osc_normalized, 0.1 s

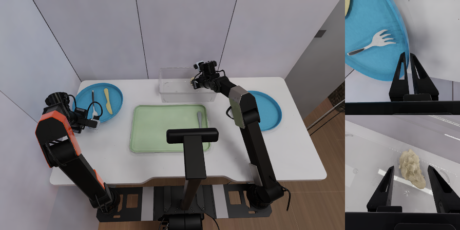R 584 -97 52, 70 29 -65, 37 -93 0, 53. L 321 448 69, 42 -2 -91, -87 26 -41, 7. Camera -156 49 843, 55 -1 -84, -2 -100 -1

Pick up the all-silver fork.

[-0.071, -0.050, 0.117, 0.000, -0.002, -0.016, -0.11, -0.060, -0.148, -0.001, -0.005, 0.006, 0.029, 1.00]
